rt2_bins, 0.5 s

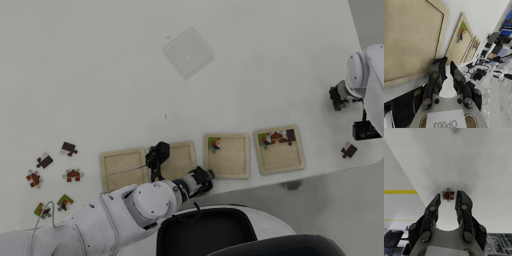R 474 -385 16, 2 -1 -100, 5 100 -1, 37. L 348 -20 16, 30 -65 -70, 29 -64 71, 6. Camera 131 59 1392, 24 -4 -97, -18 -98 0

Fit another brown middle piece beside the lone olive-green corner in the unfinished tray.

0 128 129 125 129 128 128 185 128 128 128 128 128 128 238
